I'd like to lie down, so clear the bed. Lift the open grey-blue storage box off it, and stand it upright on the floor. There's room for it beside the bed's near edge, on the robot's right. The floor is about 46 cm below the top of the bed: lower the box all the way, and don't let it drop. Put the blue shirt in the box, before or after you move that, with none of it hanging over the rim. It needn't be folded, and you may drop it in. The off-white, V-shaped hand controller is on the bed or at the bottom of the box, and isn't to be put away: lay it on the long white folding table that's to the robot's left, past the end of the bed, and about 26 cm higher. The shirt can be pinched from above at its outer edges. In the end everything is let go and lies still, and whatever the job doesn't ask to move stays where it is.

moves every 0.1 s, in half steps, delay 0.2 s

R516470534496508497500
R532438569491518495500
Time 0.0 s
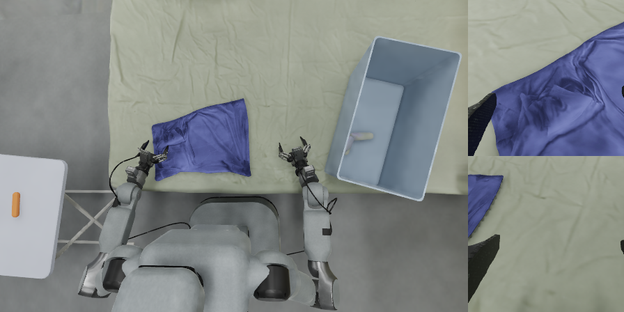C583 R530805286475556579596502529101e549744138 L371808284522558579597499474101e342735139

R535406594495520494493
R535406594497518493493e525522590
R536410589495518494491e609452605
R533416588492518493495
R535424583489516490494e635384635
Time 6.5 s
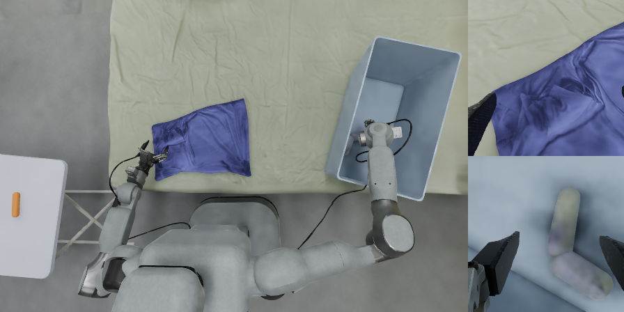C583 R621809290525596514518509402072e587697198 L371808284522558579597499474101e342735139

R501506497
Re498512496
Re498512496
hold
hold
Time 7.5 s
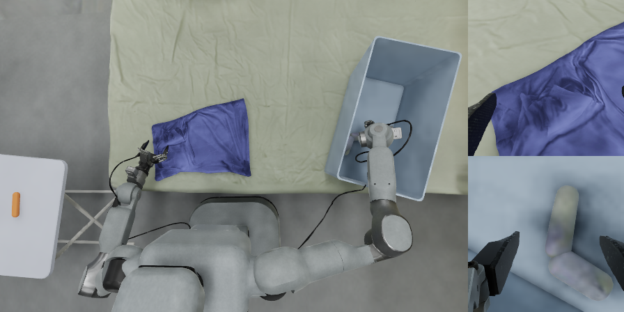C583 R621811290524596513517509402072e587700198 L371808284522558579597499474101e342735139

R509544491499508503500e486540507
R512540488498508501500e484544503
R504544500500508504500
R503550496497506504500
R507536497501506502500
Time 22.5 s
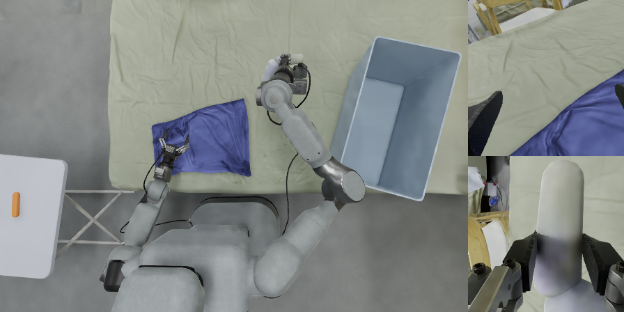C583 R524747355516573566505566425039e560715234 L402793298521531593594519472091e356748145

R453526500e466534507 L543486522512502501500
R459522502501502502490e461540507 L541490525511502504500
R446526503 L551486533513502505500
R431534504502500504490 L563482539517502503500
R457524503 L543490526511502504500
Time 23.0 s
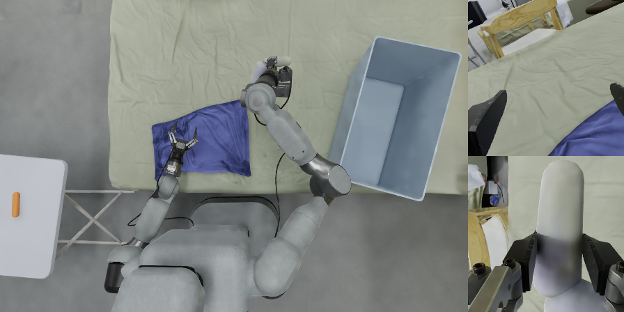C583 R510754356516573567503567426039e552722237 L414788305522520596593527474086e362755151

R459524502501502502490e454540502 L541494527508502503500
R449526504e439550502 L548490537513502505500
R427540499500500504490 L561486544515504504500
R456526501 L539494530510502502500
R461520503501502502490e449534495 L537494531511502504495
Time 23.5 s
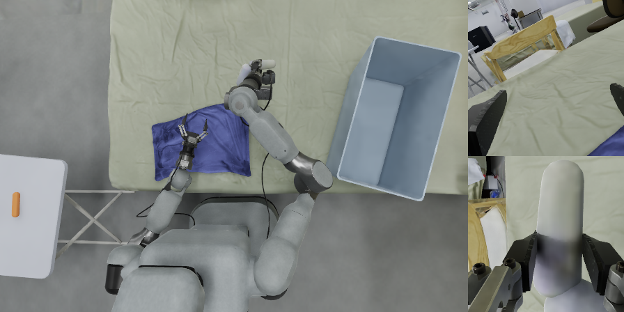C583 R496761357515572568501568427039e540731239 L427784313523509597591534475086e370761160

R447524505e432544492 L549496539513502505495
R431538499501500506490 L556494544513502505500
R459526502 L540498532508502503500e505506553
R472518502 L531498528507502501500e494500549
R469514504e449526491 L532498525508502503500
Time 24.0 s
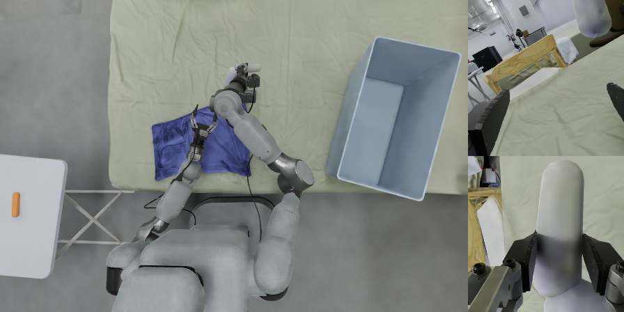C583 R483768357514572568499569428039e526738239 L438782323524499597589539478082e378765171

R463516502501500502490e443530487 L531500523506502504500
R471520498 L525500519
R486510502 L517498516504500503500e494496534
R488504503 L515498513e488496535
R486504502e470512492 L514502511504502503500
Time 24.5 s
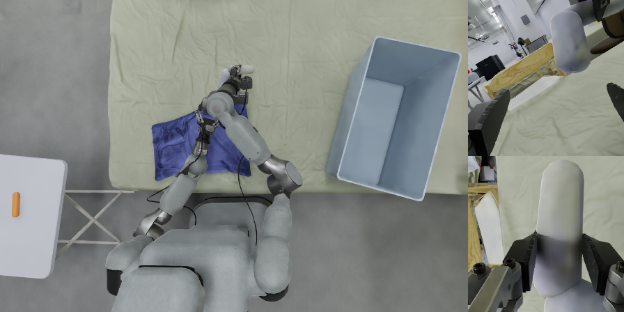C583 R476772357514572568498569428039e517743237 L445781328525494597588542480082e379765180

R486504502503502501490e468514489 L511500510
R484508499 L511500510503500501500
R490506502 L513498509504500500500
R495502503 L510500506e488494526
R496498502 L504502503e483494519
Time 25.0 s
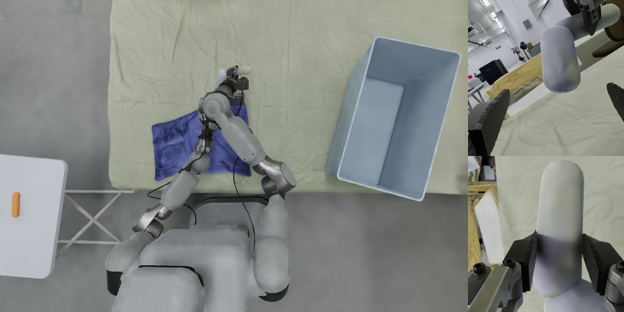C583 R472774358514571569497570428039e512745236 L448781331525491596588544481082e379765185

R499496503e489504496 L504500500
R499496503e489504496
hold
hold
hold
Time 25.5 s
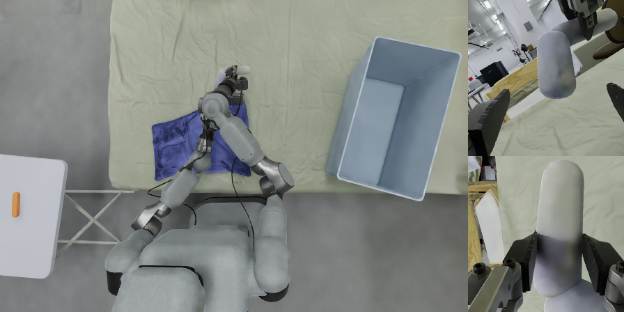C583 R471774358514571569497570429039e510745235 L448781331526491596588544481081e378764189

L506502526
L512500549500502500500
L509496538
L505498533e498492538
L508504536e499490545
L512496539500502500500
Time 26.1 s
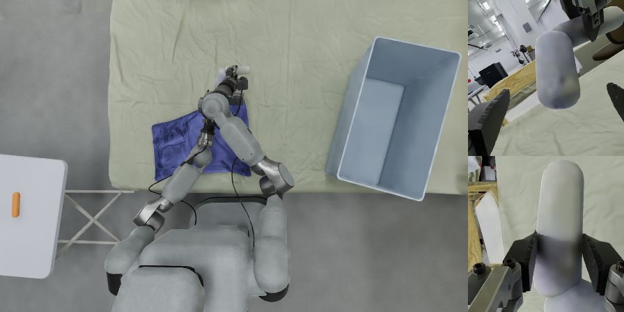C583 R472774358514571569497570429039e510745235 L450781338526490596588544480081e380764194

L507498523
L506500517
L506502517
L507498519e494490529
L505498515e489488529
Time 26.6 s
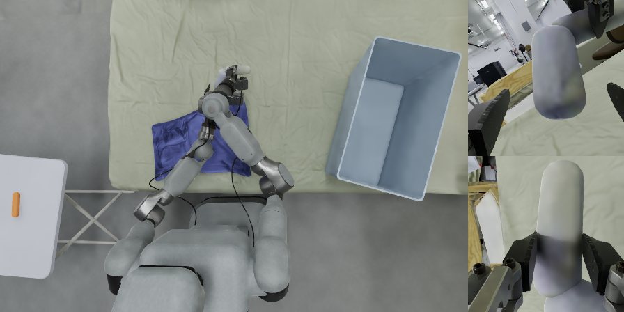C583 R472774358514571569497570429039e510745235 L452781345527491596588543480081e381762202

L507498514
L506502513500502500500
L505500515
L505500511
L503498505499502498460e493494512
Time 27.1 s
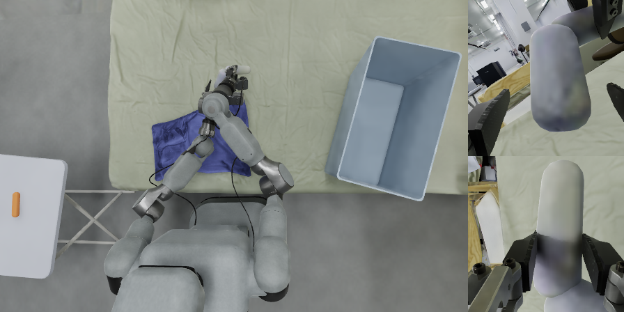C583 R471774358514571569497570429039e510745235 L453781349527491596588543479081e381760207

L502500499499502498460e491494509
L500498500501500502460
L502498499500500500460
L502498499500500500460
L502498499500500500460
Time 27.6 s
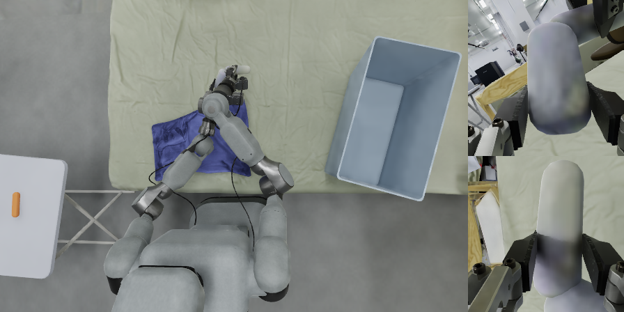C583 R471774358514571569497570429039e510745235 L453782350528492596588543478047e381759209

L502498499500500500460
hold
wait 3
R500500500500500500536
R500500500500500500536
R500500500500500500532
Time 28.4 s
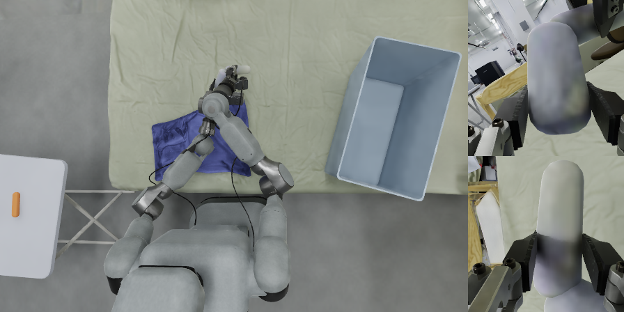C583 R471774358514571569497570429041e510745235 L453782350527492596588543479047e381759209

R500500500500500500514
hold
hold
hold
hold
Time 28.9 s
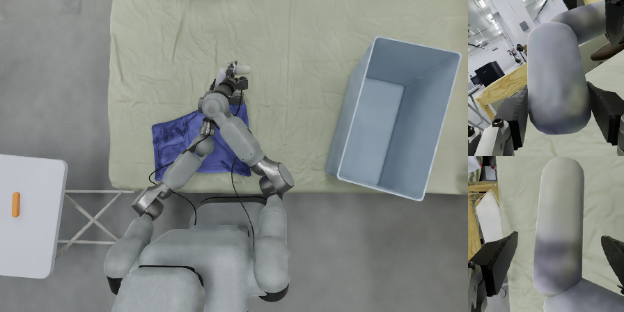C583 R471774358514571569497570429074e511745235 L453781350528492596588543478047e380759209

R501480478499498498500
R502458457500494496500
R498444453502492495500
R507458463501486493500e525512482 L487500473
R518470476501480488500e529514477 L476500445e455500466
R534482478501482488500 L474504431499498498490e447500454
R523488487501490493500 L491502453
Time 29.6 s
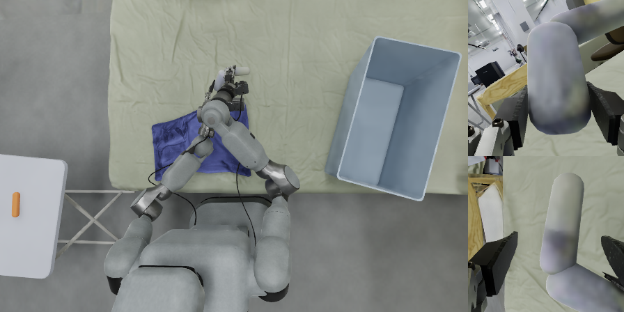C583 R472765350512570570505570429074e516746234 L452781348528491596588543479047e379759208

R518486487501488493500 L482488466498496496490
R523484483501482488500 L454474469496490495490
R534480482502480486500 L441468464495490494490
R516488488500488491500 L467476478497494495490
R505496496 L465474488497492495490
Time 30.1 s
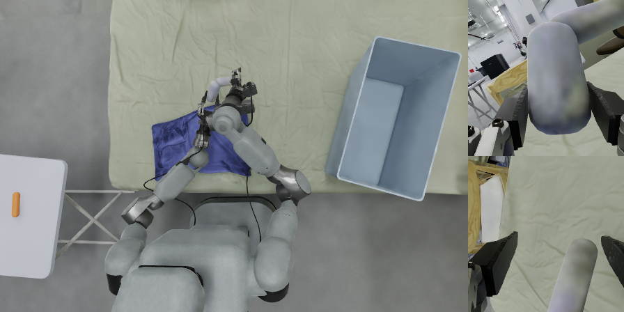C583 R480761345509568572524569432074e526747230 L442780336522494597590540482047e369759197

L450466488497488493490
Re511492504 L437458488496486491490
Re513490505 L463472491497492495490
L463470491497492495490
L448468487495488494490
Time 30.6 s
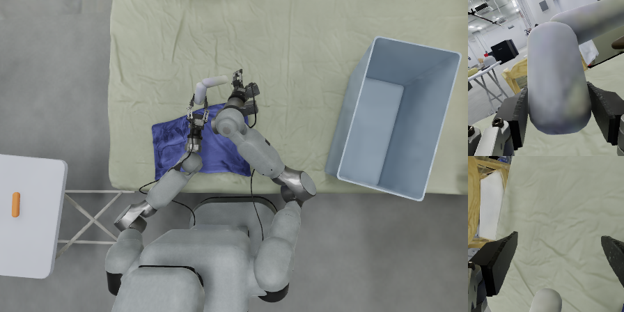C583 R481760344508568573528568433074e530746229 L431773332513497599593535489047e362758190

L436458486495486494490
L463470491497492495490
L463468491497492495490
L448468489495488494490
L435456489497486493490
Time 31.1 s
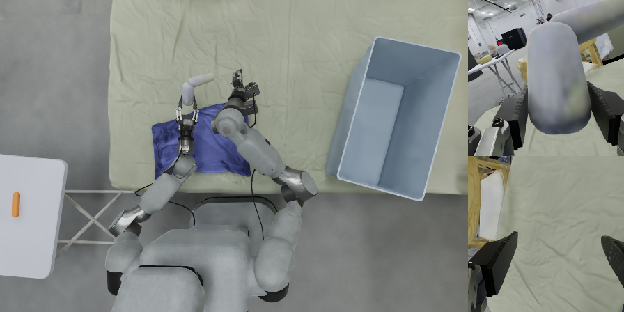C583 R481760344508568573528568433074e531745229 L420767330504500600595530496047e358756186

L461470492497492495490
L460470490497492495490
L448468487495488494490
L437458488497486493490e492496473
L463468491497492495490e500500480
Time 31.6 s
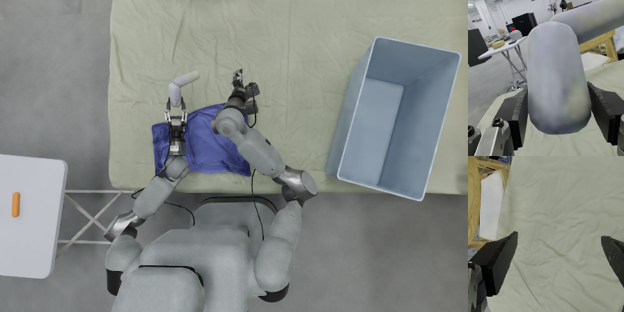C583 R481760344508568573528568433074e531745230 L406760327494506600597524505047e354754181

Re508494503 L460472490497492495490
Re510494502 L448468489495490494490
L434458487495486494490
L459466493498490496490
L461468492497492495490
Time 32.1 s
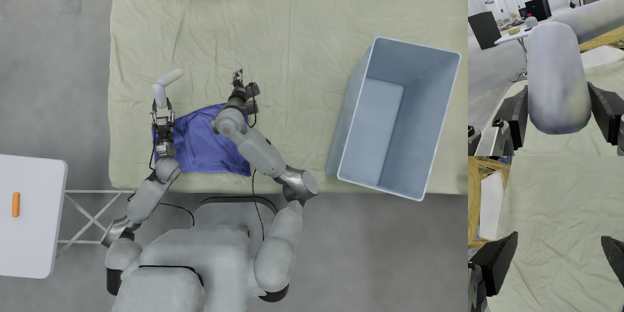C583 R481760344508568573528568433074e532744230 L393753324484511598597519513047e352753176

L448468487495488494490
L434454487497486493490
L461470492497492495490
L457470489498490496490
L448470483495488494490
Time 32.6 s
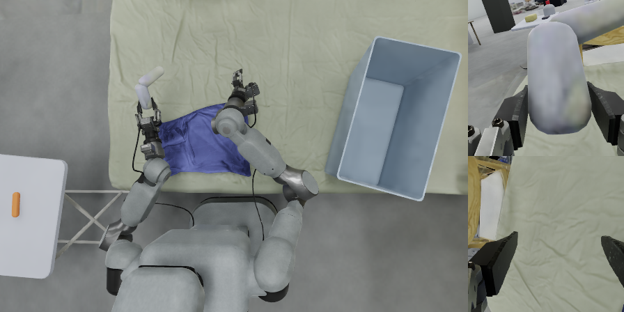C583 R481760344508568573528568433074e532744230 L380745322476516596596514522047e350752174

L436458482497486493490
L459468488498492496490
L459474484498490496490e473482504
L449476476495488494490e467476505
L440462475495486494490
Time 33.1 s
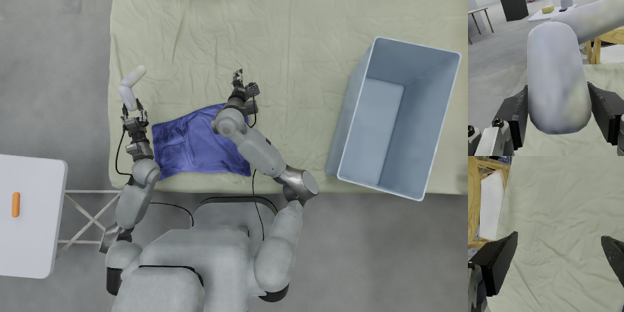C583 R481760344508568573528568433074e532744230 L368739318468522592595510531047e350752173

L459470484498490496490
L462476480498490496490e467474500
L450480468495488494490e456464496
L440466466496486495490
L463478478498492496490
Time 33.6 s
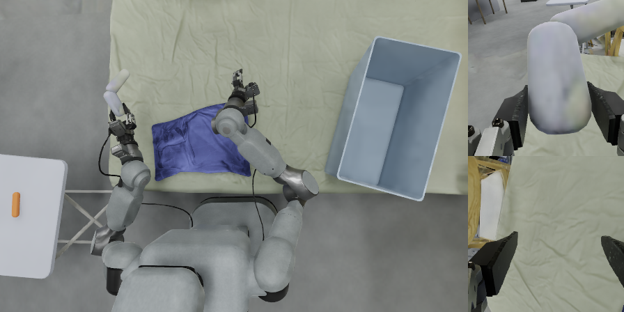C583 R481760344508568573528568433074e532744230 L356735312459529587591506541047e343747173

L463482473498492496490e466466489
L453488460495488494490e455454484
L441476455496486495490
L465484472496492497490
L465488468496490497490e466460485
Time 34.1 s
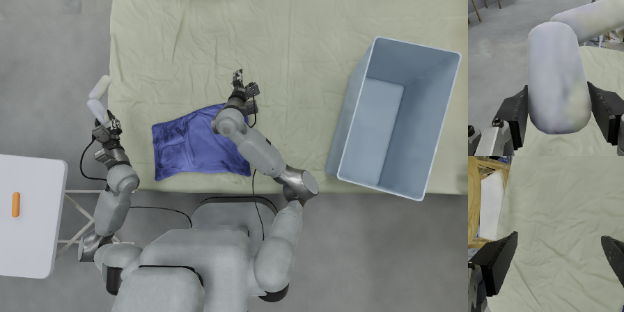C583 R481760344508568573528568433074e532744230 L344731303453535581587503550047e336740170

L457492456495488494490e457446474
L447486448496486495490
L467490467497492499490
L470496464496492497490e475456470
L462500452495490494490e472448460
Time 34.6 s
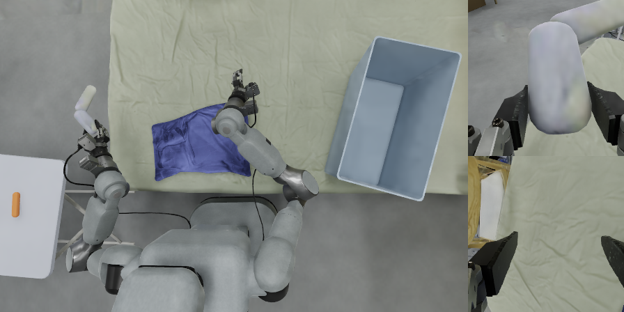C583 R481760344508568573528568433074e532744230 L333729293447541574581501558047e331732164

L451492443494488496490
L469496462496492497490
L470496461499492498490e492470464
L465502448496490495490e492462455
L457500441494488496490
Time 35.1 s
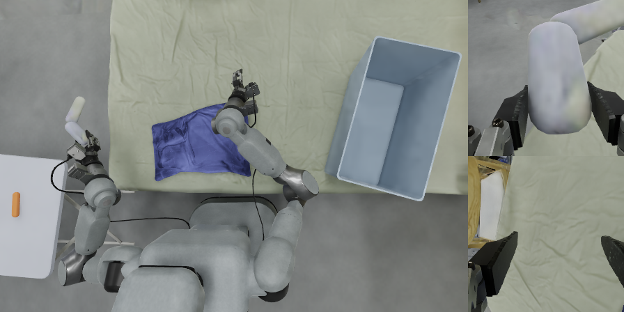C583 R481760344508568573528568433074e532744230 L325730282443547567576500565047e329726156

L470496464496490497490
L471498463496490497490e498474468
L464500451496490495490e502468453
L454500440494488496490
L470498461496492497490
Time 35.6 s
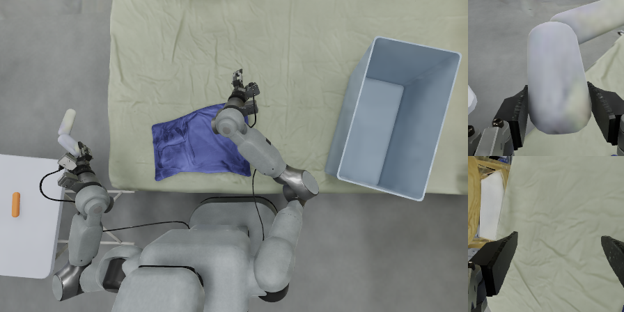C583 R481760344508568573528568433074e532744230 L316731271440553560570499571047e329721146

L470498461498492496490e505474464
L463502449496490495490e507466455
L455500442494488496490
L469498462496492497490
L472498469496492497490e501468473
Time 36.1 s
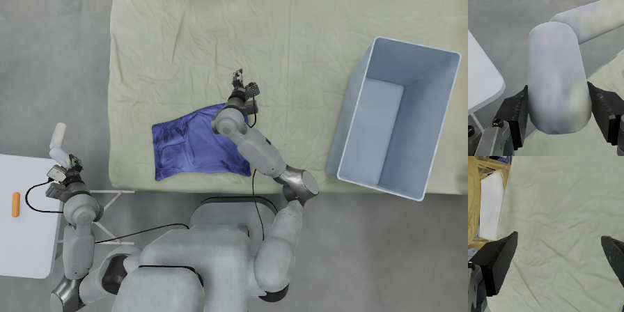C583 R481760344508568573528568433074e532744230 L308732258438558552564499577047e332716135

L477500469496494497490e495454471
L475498470496494500490
L479500474497494499490
L484500481e500464480
L488500484499496498490e494450478
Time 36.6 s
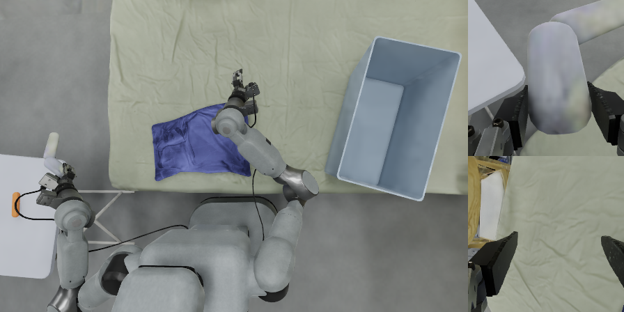C583 R481760344508568573528568433074e532744230 L302732250436561547559499581047e334711129

L488500484
L488498488498498501490
L490500487497498499490e497464488
L490500487e494454487
L489498492
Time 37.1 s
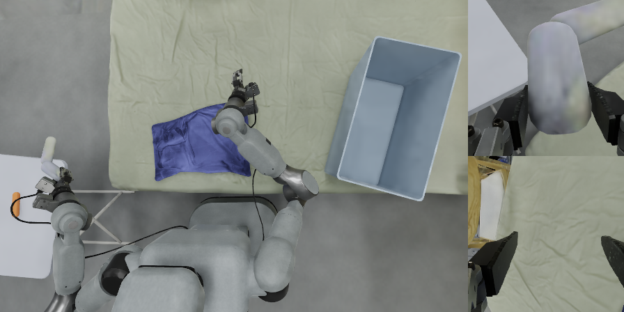C583 R481760344508568573528568433074e532744230 L299732246436563545556499583047e334705125

L496500495
Le495488503
Le495490503
hold
hold
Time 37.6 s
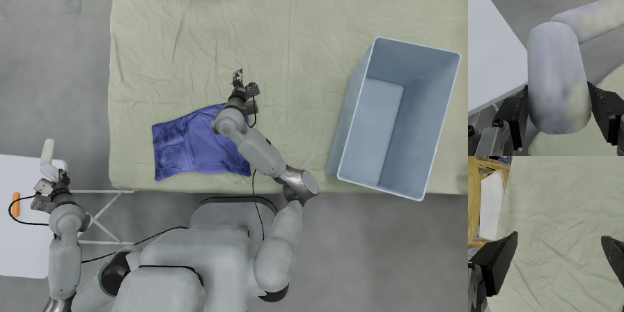C583 R481760344508568573528568433074e532744230 L298732245436563544556499583047e334700122

hold
L474510488
L450524475
L435534460e530480461
L463524473e512472479
L460520472
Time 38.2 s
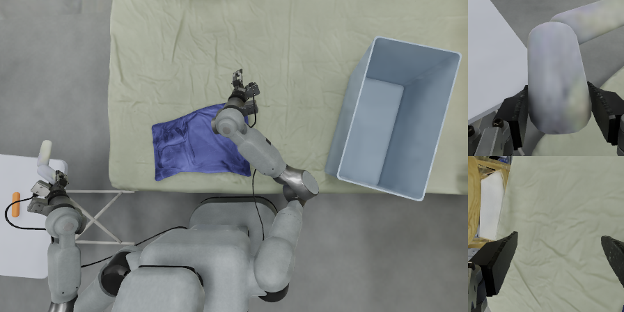C583 R481760344508568573528568433074e532744230 L294734244436562545557499582047e337700119

L450524473
L434534458
L460524472e507472488
L460522472e502466490
L451526472
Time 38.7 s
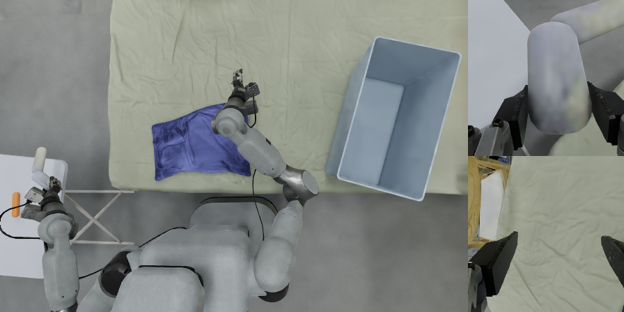C583 R481760344508568573528568433074e532744230 L281741236436563545557499582047e343696112

L434532458
L460522472
L460522472498496501490e499480498
L451526472e499476498
L437536459
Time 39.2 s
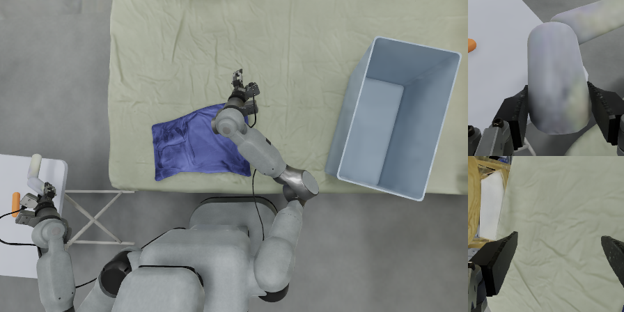C583 R481760344508568573528568433074e532744230 L270746231436563544556499583047e345691110

L458522471
L460522470
L451526472
L437532459
L459520473
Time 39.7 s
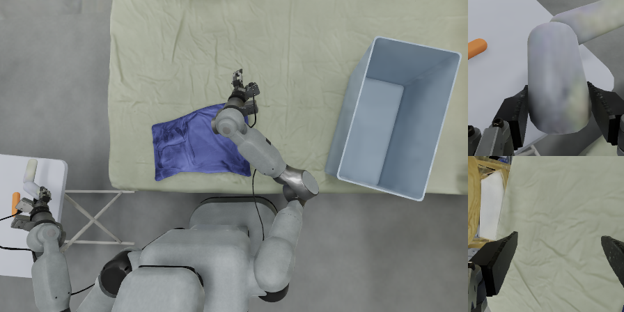C583 R481760344508568573528568433074e532744230 L259752225436563544557500582047e345689109

L459522475
L451530477
L438538463
L450544473
L465548486
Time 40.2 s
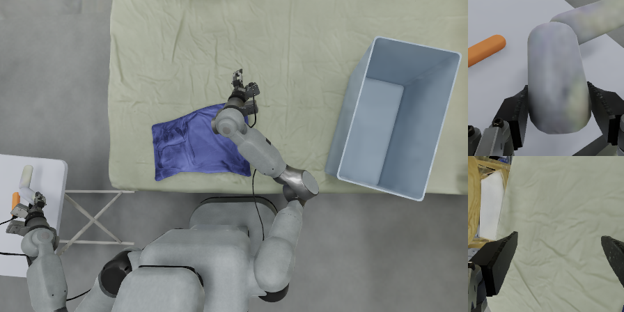C583 R481760344508568573528568433074e532744230 L247759219436563544557500582047e343689111

L475544494
L480534494
L481528493
L489518496
L495514498
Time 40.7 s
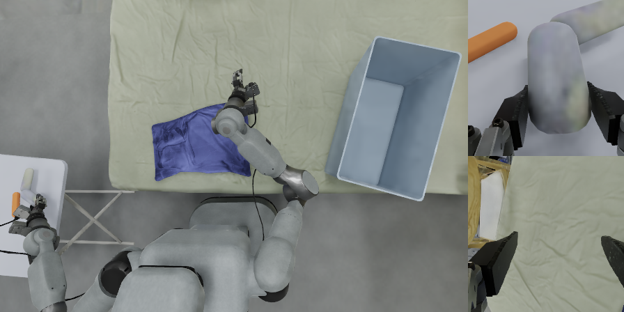C583 R481760344508568573528568433074e532744230 L240769216436563543556500583047e340691114

L496514500
L497516499
L497514499
L497514499
L496514500
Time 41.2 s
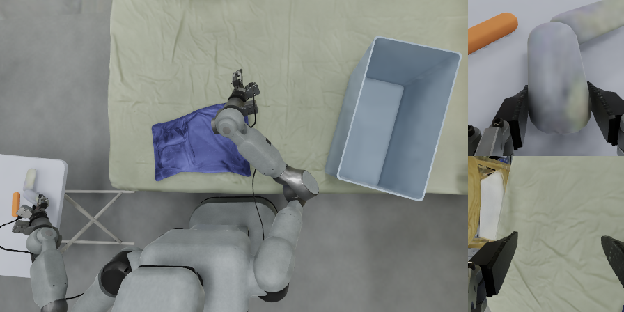C583 R481760344508568573528568433074e532744230 L239773216435563543556500583047e339692115

L497510499
L497504499498500501528
L497500499498500501528
L499500498500500500524
L498500496500500500508
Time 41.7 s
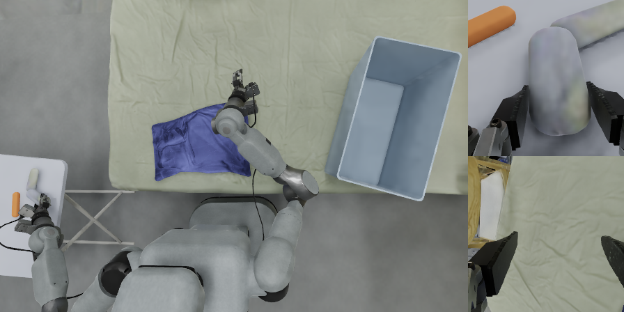C583 R481760344508568573528568433074e532744230 L238775216435563543556501583058e338693116

L498500496
hold
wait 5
R489516476494500505500 L511474495
R480532452487500510500 L519448489
R474540439484500514500 L523434492
